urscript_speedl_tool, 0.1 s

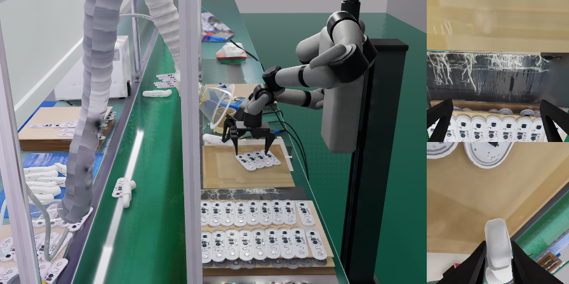R 49 779 1856, -54 82 -17, -53 -49 -69, 23. L 121 686 1544, -2 100 -2, 100 2 4, 89. Camera 823, 0 39 92, 100 0 0

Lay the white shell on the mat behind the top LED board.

speedl(in_tool([-0.057, -0.027, -0.002, 0.00, -0.10, 0.03]), a=5) # right
rq_move(255) # right
speedl(in_tool([0.000, 0.000, 0.000, 0.00, 0.00, 0.00]), a=5) # left
rq_move(2) # left
